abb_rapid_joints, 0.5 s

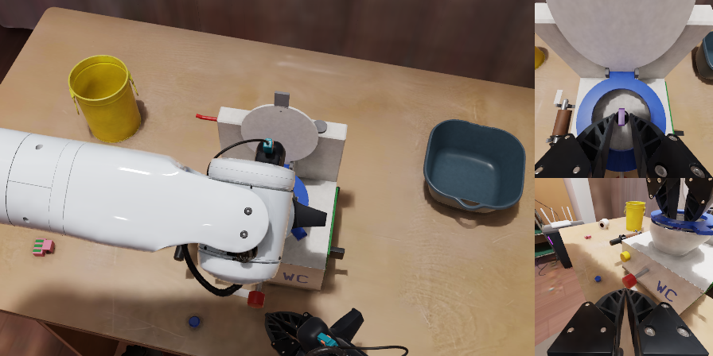R joints -70 -25 19 -126 43 10 -9, 304 -15 78, 48 72 -50, 83 -56 0, 0. L joints 12 -61 6 -110 -136 -1 82, 432 23 140, 50 4 -86, 7 -100 0, 22. Camera 93 -59 809, 49 12 -86, 24 -97 0
T_ROB_R: MoveAbsJ [-70.1,-25.3,18.6,-125.5,43.4,10.3,-9.3], vmax, fine, tool0;
T_ROB_R: g_MoveTo 0.0;
T_ROB_L: MoveAbsJ [12.1,-61.4,6.2,-110.2,-135.5,-0.8,81.9], vmax, fine, tool0;
T_ROB_L: g_MoveTo 21.7;

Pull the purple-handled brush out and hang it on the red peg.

T_ROB_L: MoveAbsJ [8.4,-62.2,10.6,-109.5,-137.9,-3.0,79.1], vmax, fine, tool0;
T_ROB_L: g_MoveTo 0.0;
